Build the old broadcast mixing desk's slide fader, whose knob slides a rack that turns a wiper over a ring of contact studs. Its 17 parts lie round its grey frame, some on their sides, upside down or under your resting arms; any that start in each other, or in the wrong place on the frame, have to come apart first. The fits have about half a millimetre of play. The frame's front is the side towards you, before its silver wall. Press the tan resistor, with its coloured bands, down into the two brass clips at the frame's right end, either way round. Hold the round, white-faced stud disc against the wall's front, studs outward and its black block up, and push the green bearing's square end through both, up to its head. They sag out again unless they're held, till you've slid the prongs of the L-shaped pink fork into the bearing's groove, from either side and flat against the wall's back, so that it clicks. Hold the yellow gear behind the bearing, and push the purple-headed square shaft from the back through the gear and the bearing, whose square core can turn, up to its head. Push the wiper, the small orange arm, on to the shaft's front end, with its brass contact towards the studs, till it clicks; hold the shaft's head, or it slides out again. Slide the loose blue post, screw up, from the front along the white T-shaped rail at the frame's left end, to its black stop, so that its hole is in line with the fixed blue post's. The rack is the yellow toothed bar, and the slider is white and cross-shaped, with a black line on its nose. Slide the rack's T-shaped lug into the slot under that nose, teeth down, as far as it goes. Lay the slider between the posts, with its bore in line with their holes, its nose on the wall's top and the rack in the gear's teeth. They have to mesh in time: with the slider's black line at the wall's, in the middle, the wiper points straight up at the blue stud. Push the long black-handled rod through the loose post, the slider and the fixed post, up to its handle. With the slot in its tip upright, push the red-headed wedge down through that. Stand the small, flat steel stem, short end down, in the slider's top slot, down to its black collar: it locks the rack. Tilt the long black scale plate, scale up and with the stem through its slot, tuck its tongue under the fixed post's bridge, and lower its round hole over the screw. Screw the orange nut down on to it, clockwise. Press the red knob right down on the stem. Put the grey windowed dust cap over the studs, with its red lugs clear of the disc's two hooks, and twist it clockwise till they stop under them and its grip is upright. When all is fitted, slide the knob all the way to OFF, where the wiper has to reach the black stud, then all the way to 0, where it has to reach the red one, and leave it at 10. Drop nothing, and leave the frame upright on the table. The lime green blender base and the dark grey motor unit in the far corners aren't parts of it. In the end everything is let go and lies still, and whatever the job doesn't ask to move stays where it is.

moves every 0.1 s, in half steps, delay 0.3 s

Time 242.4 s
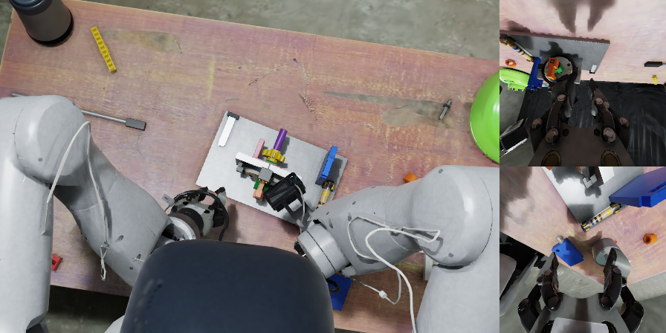C581 R535798266495598517580493560088e559659265 L483799285528583548408510537019e435680288

R519530443493468497500
R516524448493478497500
R515524452493480497500e492528510
R515526454493474497500
R517524450493478497500
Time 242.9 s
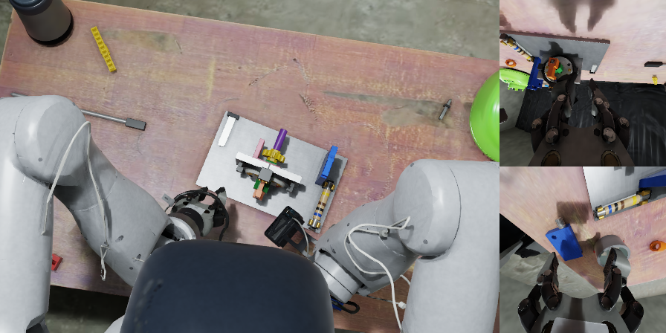C581 R540805253494599511563495578088e555665267 L483799285528583548408510537019e435680288

R512520459495482497500
R511516463495484497500
R508514470496486499500e503522505
R509512476496490499500e509520504
R508510478496494499500
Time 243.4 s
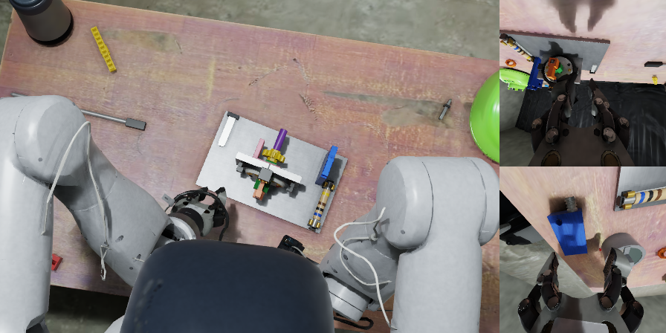C581 R543810246494600508549496587088e552670269 L483799285528583548408510537019e435680288

R505506485
R504506487498494498500
R504506487498492498500
R505508485498494498500e509514502
R505508485498494500500e513514502
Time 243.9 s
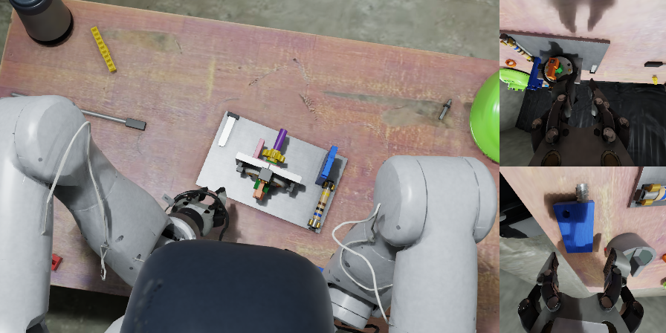C581 R544812241494600505541498591088e552674270 L483799285528583548408510537019e435680288

R502504489
R503502495
R501502496
R499500496
hold
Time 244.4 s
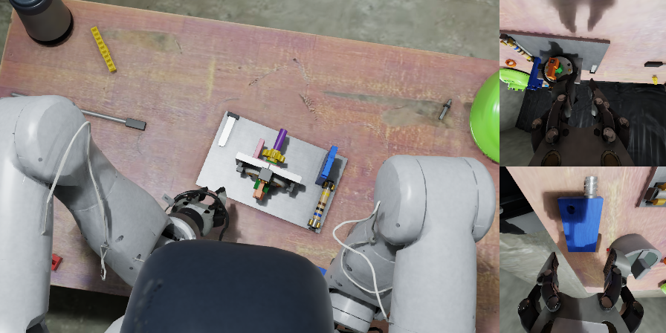C581 R545813240494600504538499593089e552677270 L483799285528583548408510537019e435680288

hold
R499516496
R499530496
R501524496
R501520496
R500520498
R500520498e513524502
R500518498502498500500e515522501
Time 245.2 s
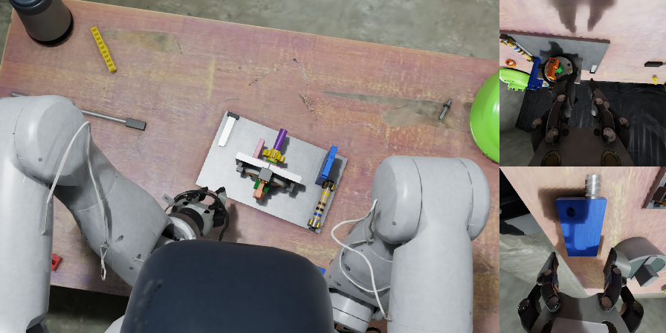C581 R545818239494600503538499593089e552681271 L483799285528583548408510537019e435680288

R499512496
R497512495
R498514498
R500516498
R502510498
